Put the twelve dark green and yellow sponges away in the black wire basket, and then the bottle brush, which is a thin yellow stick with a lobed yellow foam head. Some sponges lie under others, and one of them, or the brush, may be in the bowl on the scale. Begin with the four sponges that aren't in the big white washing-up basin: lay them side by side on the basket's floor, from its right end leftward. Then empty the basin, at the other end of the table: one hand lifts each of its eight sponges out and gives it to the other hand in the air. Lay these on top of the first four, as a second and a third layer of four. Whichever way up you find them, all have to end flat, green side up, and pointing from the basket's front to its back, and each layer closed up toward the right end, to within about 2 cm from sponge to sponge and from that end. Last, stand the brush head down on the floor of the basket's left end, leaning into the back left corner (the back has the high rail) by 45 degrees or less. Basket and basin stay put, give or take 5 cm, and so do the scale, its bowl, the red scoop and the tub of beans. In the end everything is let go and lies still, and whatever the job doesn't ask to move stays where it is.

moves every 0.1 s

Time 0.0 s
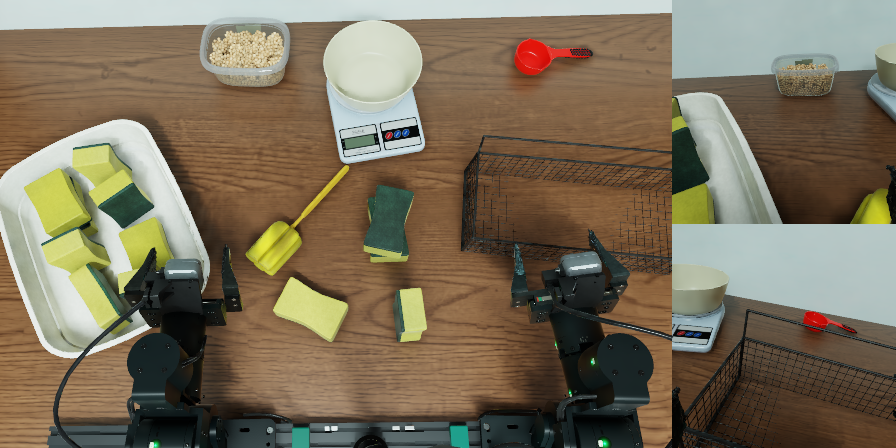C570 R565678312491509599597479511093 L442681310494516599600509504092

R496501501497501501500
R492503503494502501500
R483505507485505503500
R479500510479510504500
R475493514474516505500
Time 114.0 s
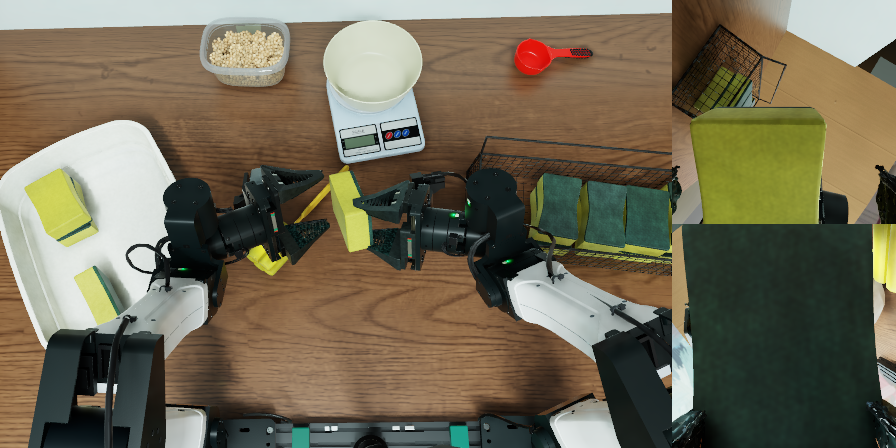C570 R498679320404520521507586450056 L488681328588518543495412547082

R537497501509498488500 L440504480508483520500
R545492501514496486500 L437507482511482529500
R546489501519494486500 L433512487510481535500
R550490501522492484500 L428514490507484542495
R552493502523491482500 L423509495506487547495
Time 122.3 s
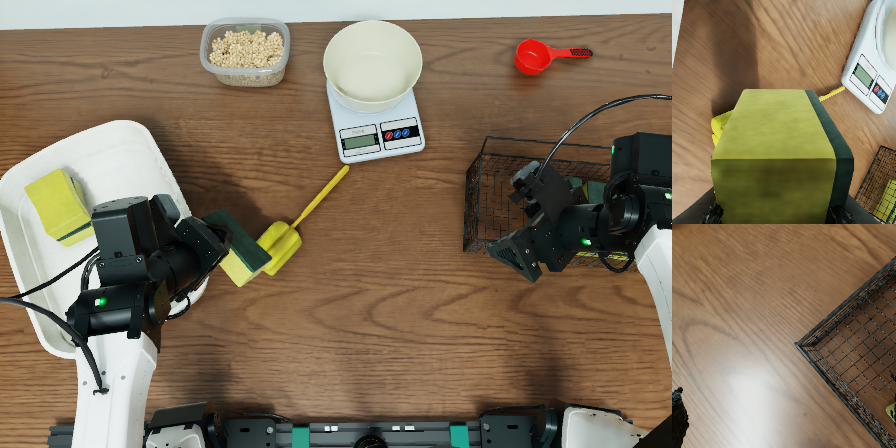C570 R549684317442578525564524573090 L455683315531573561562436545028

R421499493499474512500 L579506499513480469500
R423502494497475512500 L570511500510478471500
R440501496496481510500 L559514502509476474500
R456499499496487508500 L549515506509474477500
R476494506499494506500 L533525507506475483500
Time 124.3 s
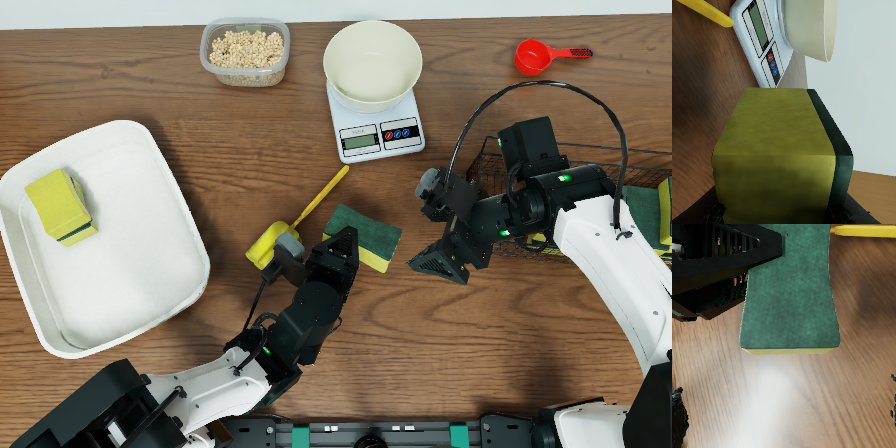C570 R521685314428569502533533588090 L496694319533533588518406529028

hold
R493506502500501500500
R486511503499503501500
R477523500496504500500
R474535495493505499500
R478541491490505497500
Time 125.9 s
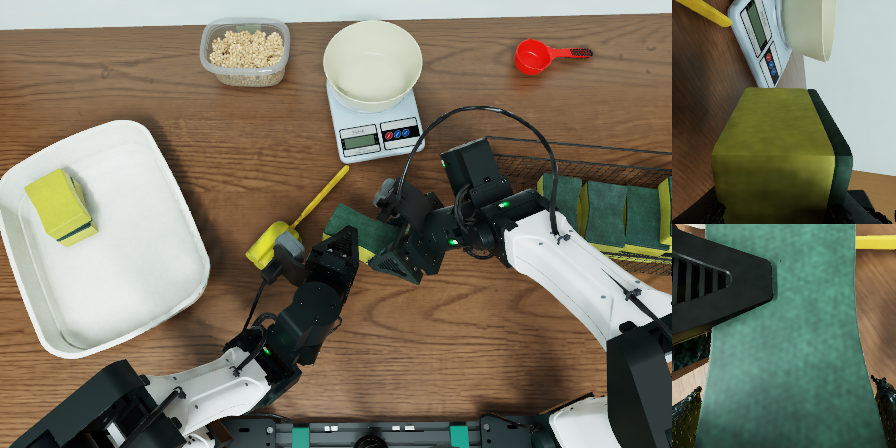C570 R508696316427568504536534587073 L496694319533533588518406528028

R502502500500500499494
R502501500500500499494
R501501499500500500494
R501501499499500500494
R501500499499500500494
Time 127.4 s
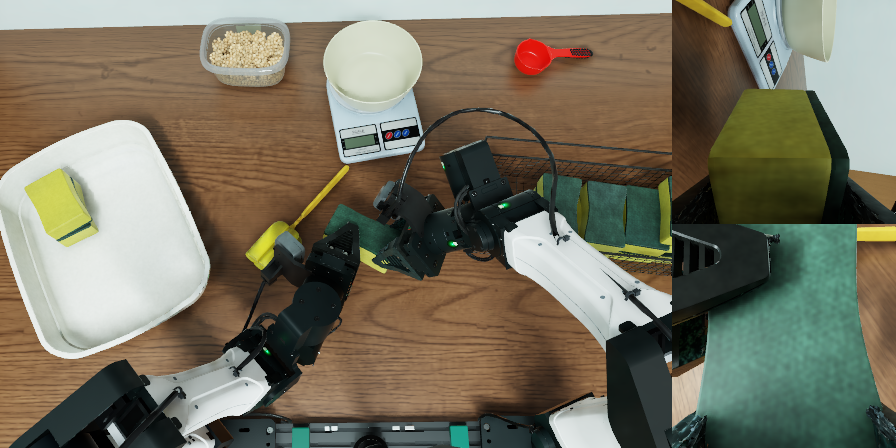C570 R508696315427568503536535586051 L496694319533533588518406528049

L500500501500500500515
R499499501
R499499501
R499499502
R499499502 L498498494
R499499501 L495495488
R510495503501504499500 L485492478499500502500
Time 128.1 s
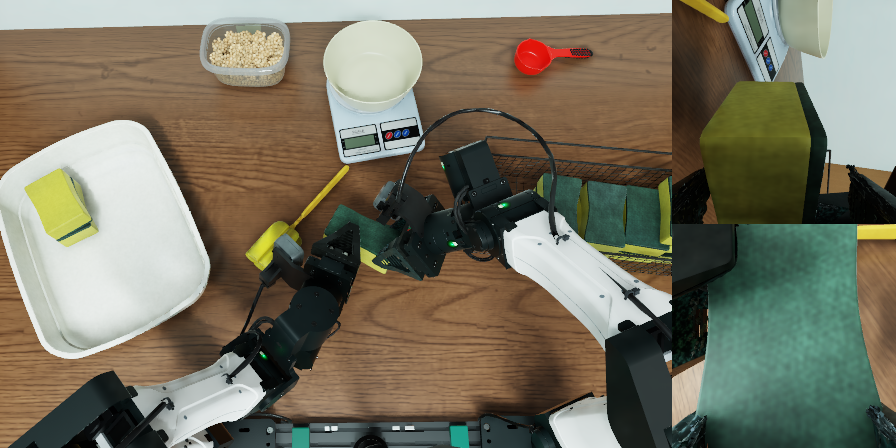C570 R508697315427569503537535586051 L495692316534533588519406528057

R521492504502509498500 L475490473497499503500
R546485505503519495500 L460487483495499507500
R566479504504527493500 L449485496494500510500
R579479504503533491500 L440485507492502515534
R582481505503535490500 L443478512491508517534
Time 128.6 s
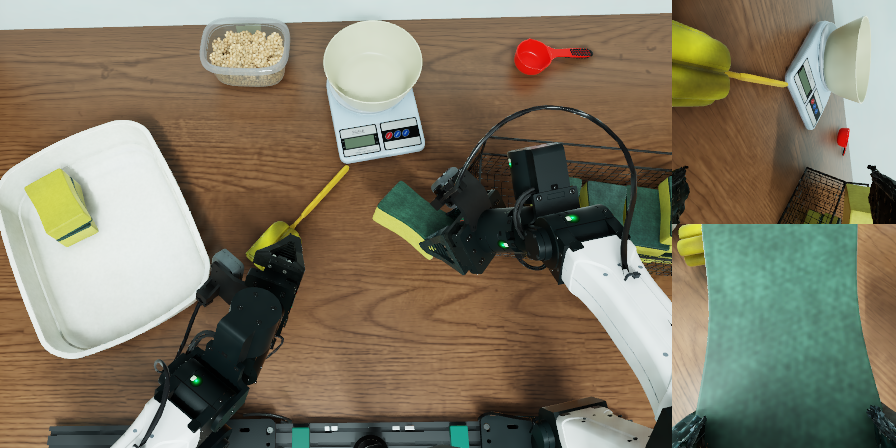C570 R530688319437573527563528573052 L470692311520551583530416545083

R584486504502536490500 L446472514491513518515
R585489502501536490500 L448472513491518519500
R586499501501536490500 L449476512490520521500
R586506501501535489500 L448480513490522522500
R586514500501535489500 L444486515490521522500
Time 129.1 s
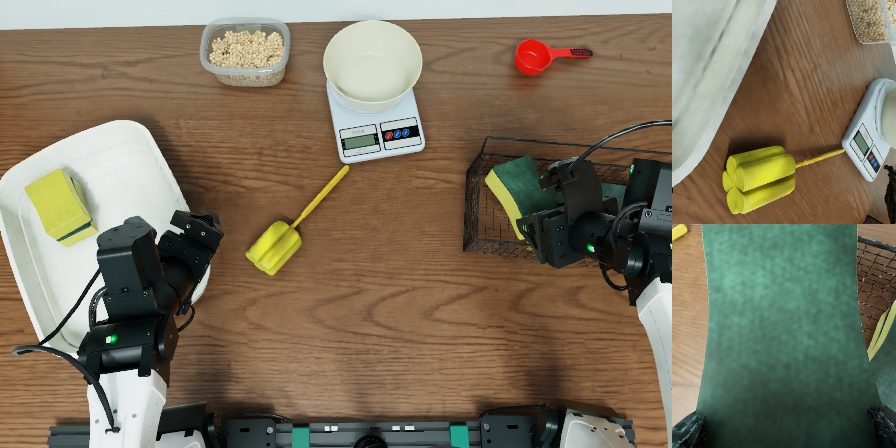C570 R565684323467577554593516534052 L440686315507573568550438561090

R586517500501536489500 L439492516491520523500
R584518499500536490500 L436499517491519524500
R582519498500535491500 L432504517490517525500
R564520496498529493500 L429508516488515526500
R547520492497523496500 L425510514487513527500
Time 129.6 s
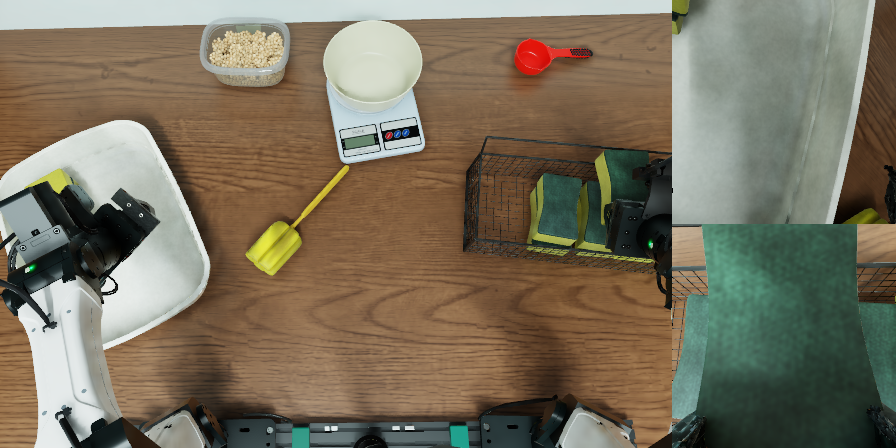C570 R597688326504576565600502492052 L412690321495584554571465561090

R526514492497514498500 L423510513486511527500
R514510492498508499500 L421509513486509527500
R506508494498505500500 L435506510489507523500
R503508494498503500500 L449503506491506518500
R503507495499503500500 L469499503494504512500
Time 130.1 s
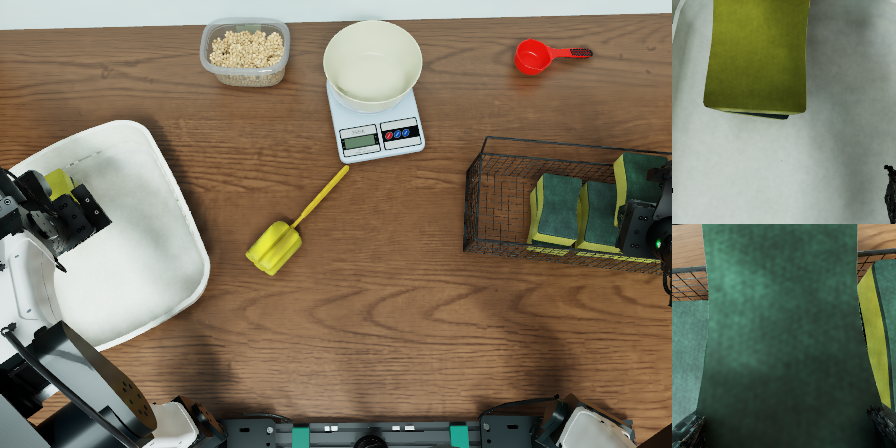C570 R601689325509577563599501485052 L389695324478588542582494557090

R503507495499503500500 L480496503497503508500
R502506496 L488495503499501505500
R501503497 L489495504499500503500
L490496504
L491496504
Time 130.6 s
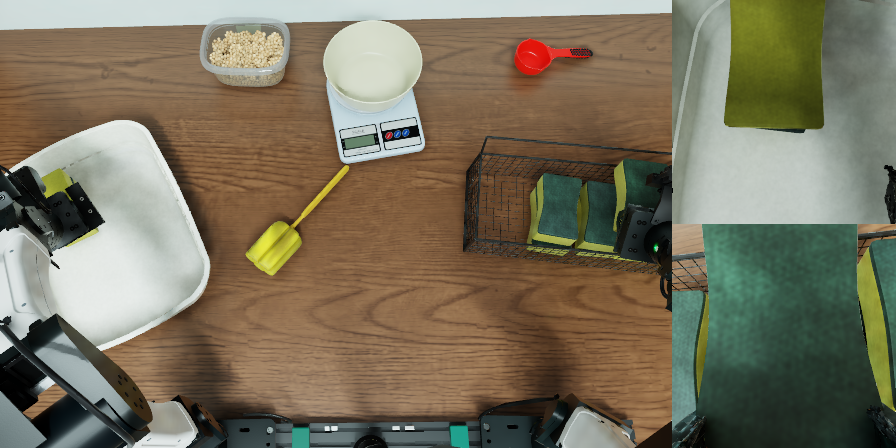C570 R601692324511578562598501482052 L386695324474588541583499556090

R500498500 L494499501
L496499500
hold
hold
hold
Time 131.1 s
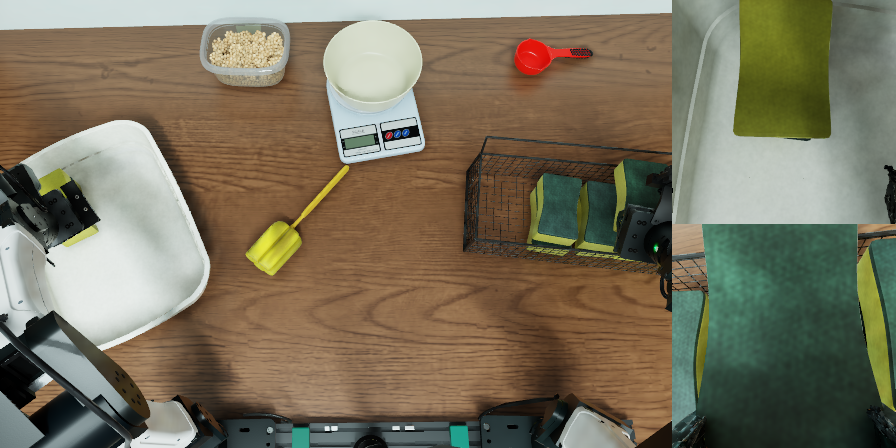C570 R601691324511578562598501482052 L384694325473587540583500556090

hold
hold
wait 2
R501510500 L498509504
R502520500 L495518508501501500500
R503528498 L491532514
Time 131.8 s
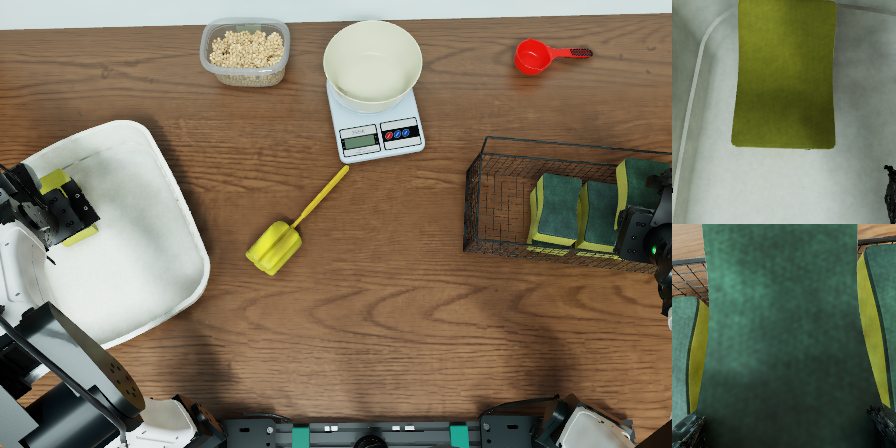C570 R603693324513576564598500481052 L382697327472587541583500556090

R503533497497499502500 L491542516
R508526497496498502500 L496543511498501498500
R511517497497497502500 L500539507497501497500
R508508500499496502517 L503524503498501498495
R503504503500495501517 L505515501499501499495
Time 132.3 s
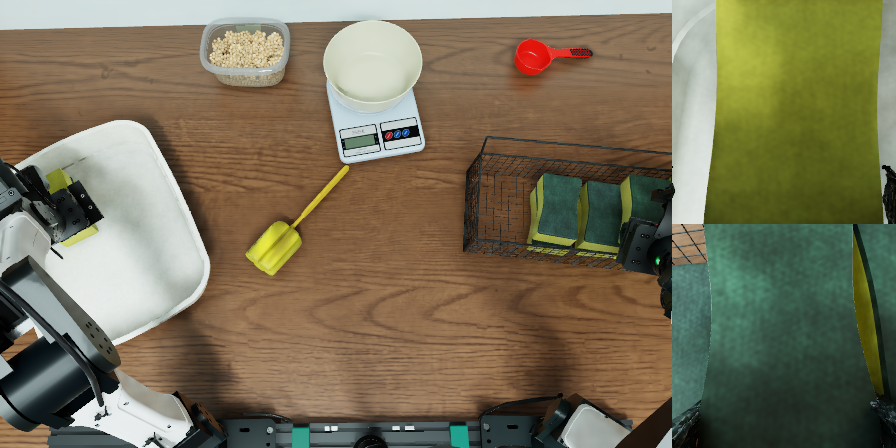C570 R607701322514578561598500478058 L378709332473588540583500556088

R498501505500495501510 L505507500500501500494
R495500506500496501500 L506506500500501499494
R496500506501496501500 L507507499499501499494
R496500506501496501500 L506507499499501499494
R496500505500496501500 L506506498499501499494
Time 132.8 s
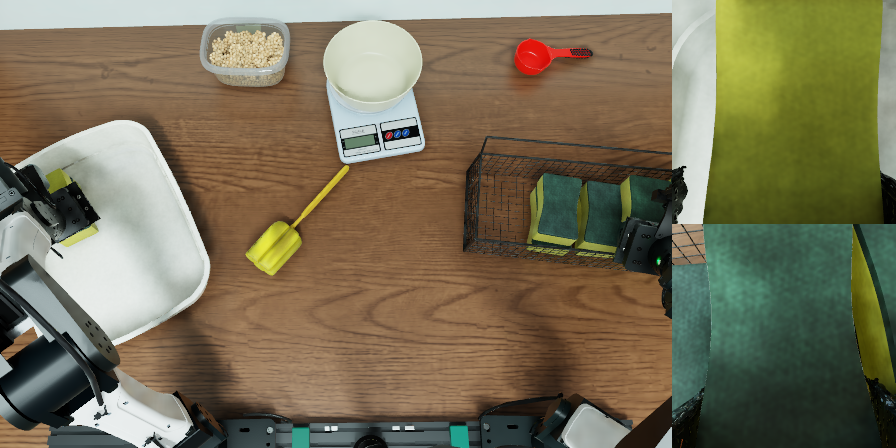C570 R608701322514578562598499479068 L378709332473587541583500556076

R495501505500496502500 L505506497499501499494
R495501505500496502500 L504505498499500499494
R496501504500497501500 L503502500500500500494
R498499504 L502501501500500500494
R499497503 L502501500500500500494
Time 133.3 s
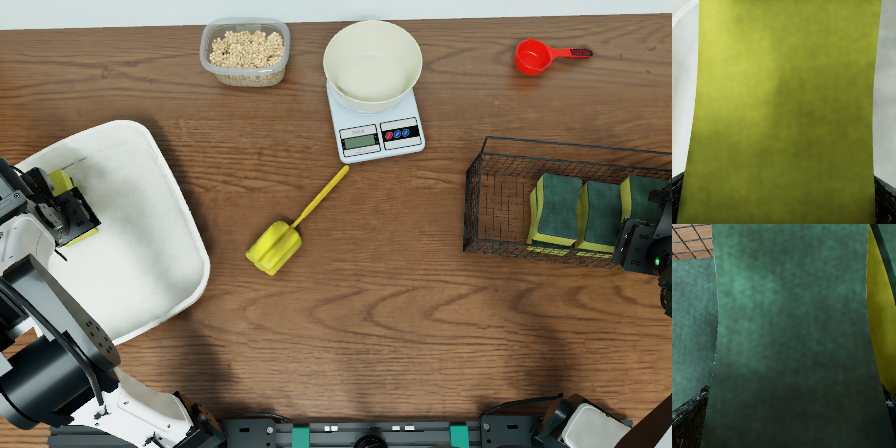C570 R607702322511578562598501481068 L379711332473588540583500555065

R500497503 L500500500500500500494
R501497503 L500500500500500500494
R500498502 L500500500500500500494
L500500500500500500494
L500500500500500500494
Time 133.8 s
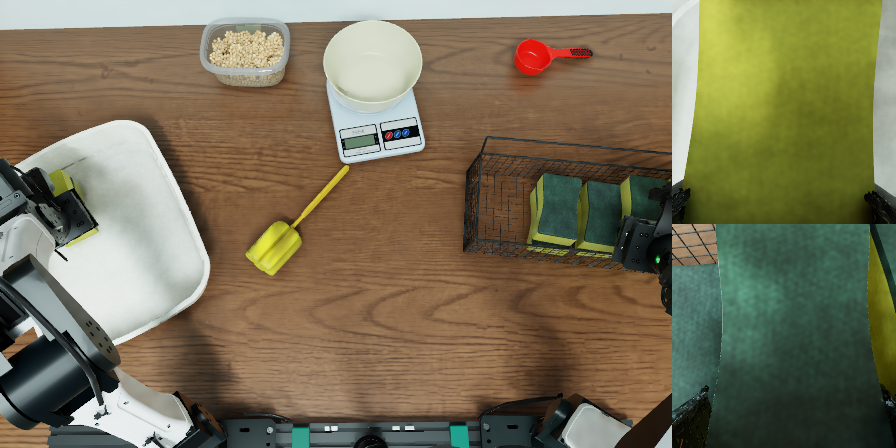C570 R607701323511578562598501482068 L379711332473588540583500555056

L500500500500500500494
L500500500500500500495
R501493500 L500494500500500500495
R501487500 L500489500500500500507
R501473501 L503474500501500498500
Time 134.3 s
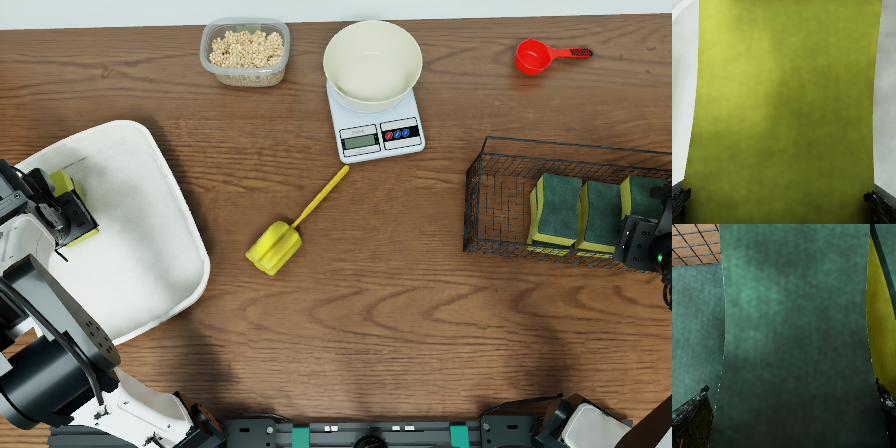C570 R606700323510579560598502482068 L380711331474588539583500555056

R501462501 L506460502503500497500
R493457504503500503500 L524448505510501491500
R484460506502500507500 L540443510517501485500
R461472509499501519500 L560442514524501477500
R442480511498502529500 L574448512526501470500
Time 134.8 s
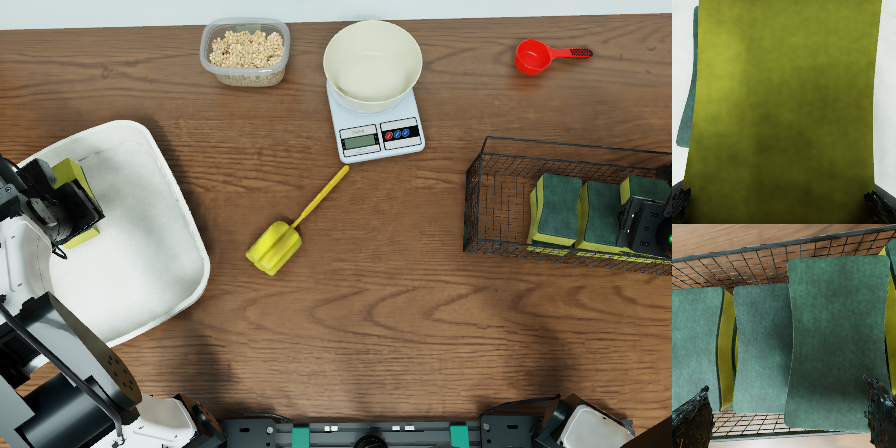C570 R598687324499582557598512484068 L393697331488587548582481554056

R429485513496503537500 L586457506525502464500
R424488514494505542500 L590461503524502460500
R421491515492506546523 L591459503524503459500
R419491513491506548523 L590456503524503459500
R417490511489505549511 L591461500517506457500
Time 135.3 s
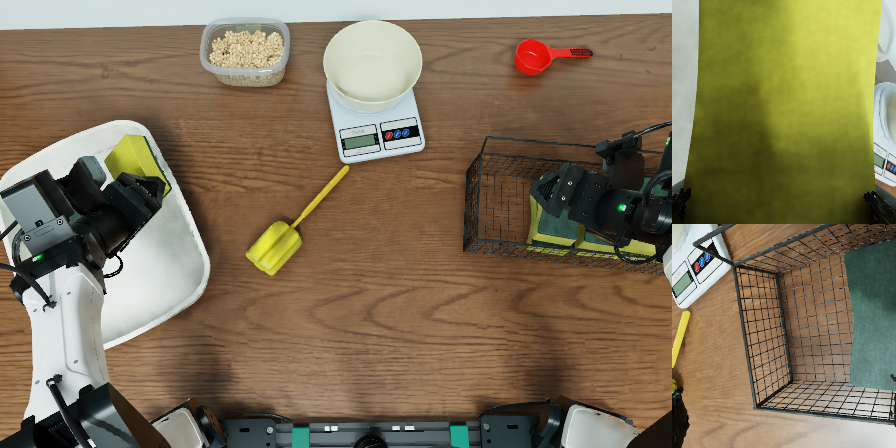C570 R570684329462578549583552482090 L422686333519567572569439539056

R416488512489505549500 L592467496509509456500
R417491508486504549500 L592477494498515456500
R418498500481503550500 L591482492490520458500
R426503495477502547500 L590485491486523459500
R433505491474501543500 L589489490484525460500
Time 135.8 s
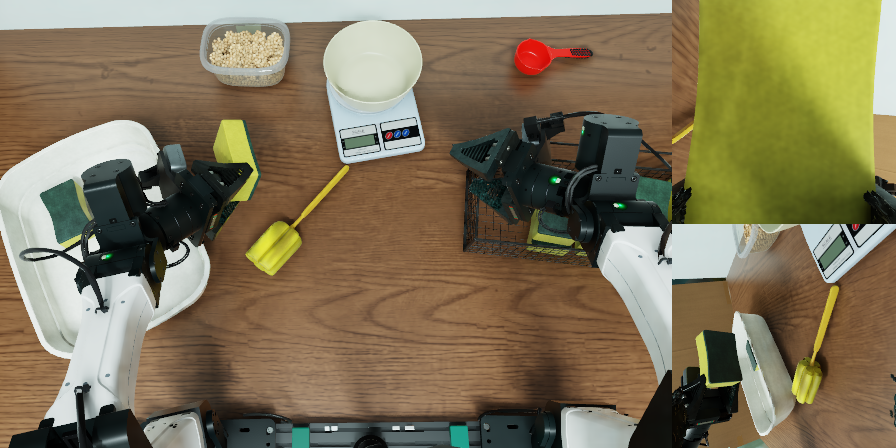C570 R537676338425545548543589484090 L459678335561544566538411525056

R444508490474501538500 L586491488482526462500
R452511490473500533500 L582494485479526463500
R467515490473501525500 L572495484478524467500
R479517491475501518500 L563497483476523471500
R491515492481502511500 L544500484477518479500
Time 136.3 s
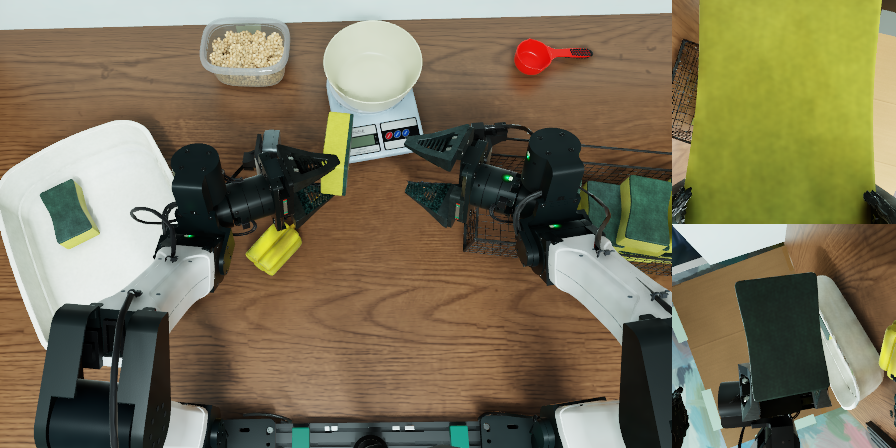C570 R517674338411519540507595469090 L494675335593513534504403525056

R497515493486502506500 L530502486478514485500
R500514493490501503500 L514500490484508491500
R501513494493501501500 L506500493488505495500
R501512494495501500500 L502499494493503498500
R501512494496501500500 L501498495496503499500
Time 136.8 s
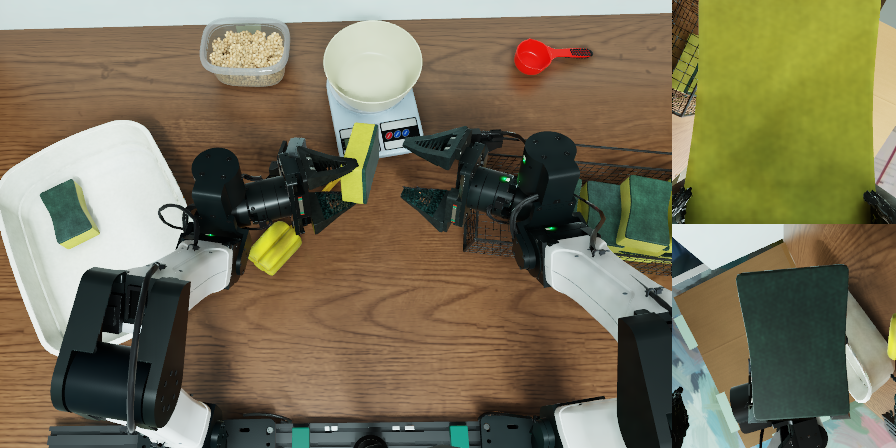C570 R516676337410519540503592461090 L499676333596508527497408538056

R501509495497501500500 L501498495498503499500
R501505498 L501498495498503499500
R501502500 L501498496
L500498498
L500498499
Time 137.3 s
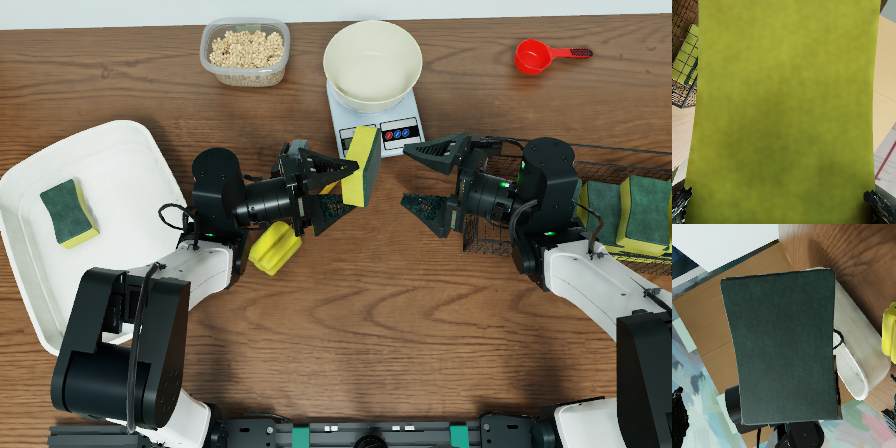C570 R516677336410520539503591459090 L500676332597508524497409540056

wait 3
L500498501
L500498501
L500498501
L500498501
L500498501
R494502504 L500498501
R487505509502501500500
R476508516 L500498501
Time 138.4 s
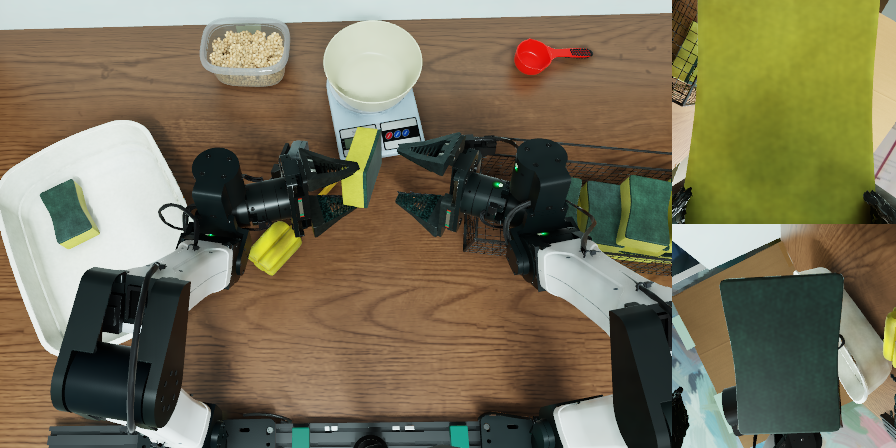C570 R513679336410519539503592461090 L500676332597508523497409541056

R469509521500502500500
R471503523
R476496524502503501500
R486492519502503501495
R492493514501502501495
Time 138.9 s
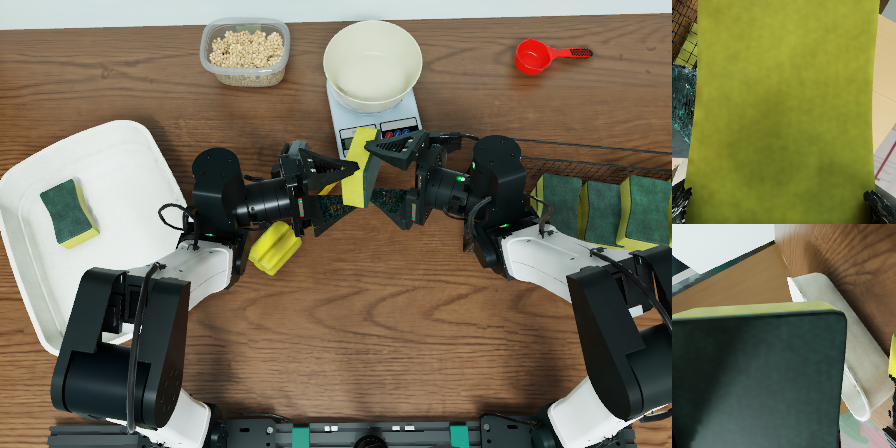C570 R503683341410521539504592460088 L500676332597508524497409541056

R497492510501502501494
R497492509501501501494
R497492508502501501494
R498493508502501501494
R498494506501500501494
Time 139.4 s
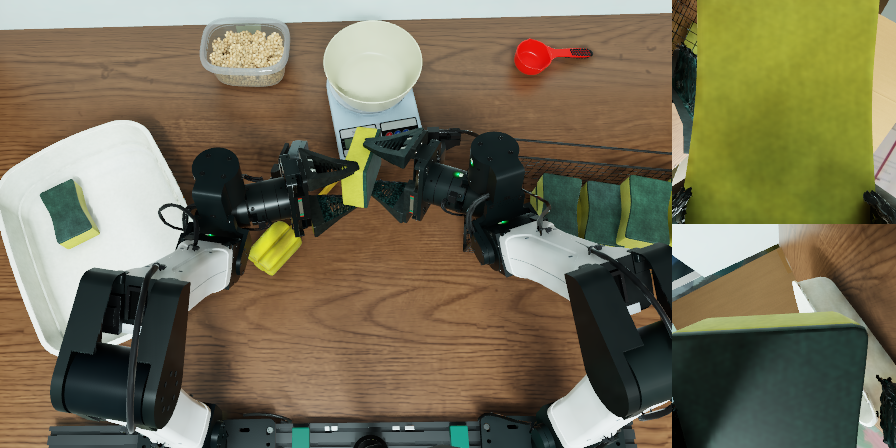C570 R503682342411520541503592461078 L500676332597508524497409541056

R499496504501500501494
R499497502500500500494
R500499500500500500494
R500499500500500500494
R500500499500500500494
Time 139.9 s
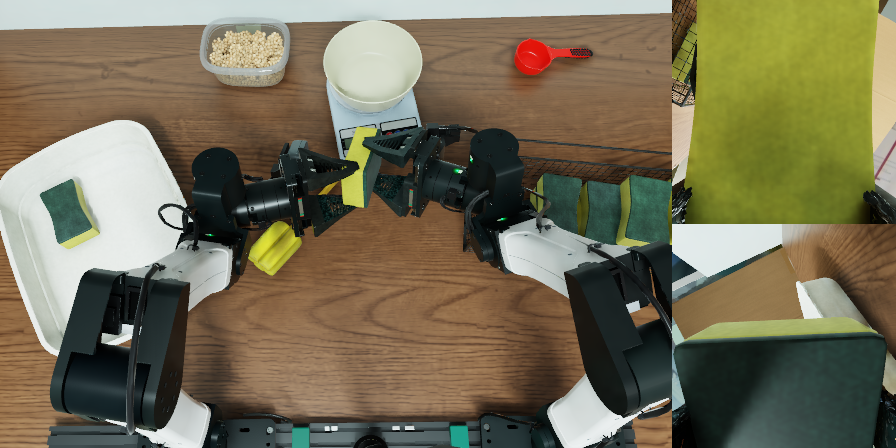C570 R503681344411519541502592461066 L500675332597508524497409541056

R500500499500500500494
R500500499500500500494
R500501499500500500494
R500501499500500500494
R500501499500500500494
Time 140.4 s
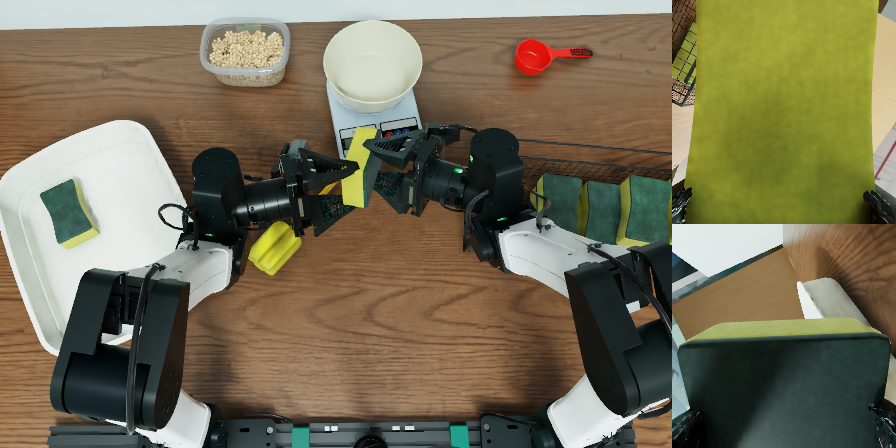C570 R503681344411519541502592461057 L500675332597508524497409541056

R500501499500500500494
R500501499500500500494
R500501499500500500495
R500501499500500500495 L500500500501500500527
R500501499500500500507 L500500501500500500527
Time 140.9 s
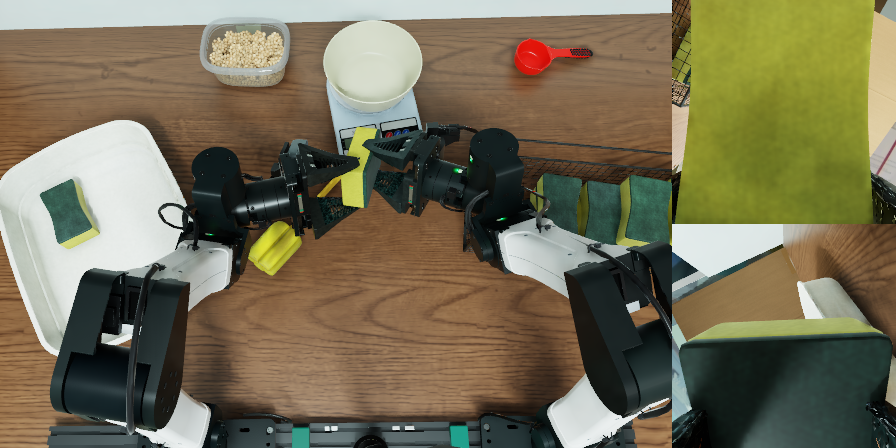C570 R502681344411519541502592461056 L500675332597507524497409540069

L500501500500500500513
L499502499
R501502499 L499503499
R501502499 L499502499
R501502499 L491502497
